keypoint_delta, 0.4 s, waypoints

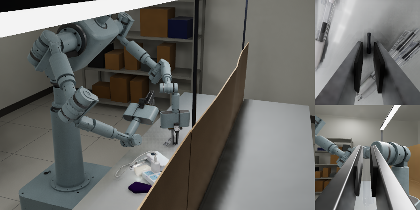R -30 567 1708, 38 -47 80, 90 -1 -44, 9. L 95 855 1763, 0 100 1, -98 0 -17, 14. Camera 867, 0 34 94, 100 0 0

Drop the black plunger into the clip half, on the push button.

R501500500505500498494501503 L499501505506500500494500498
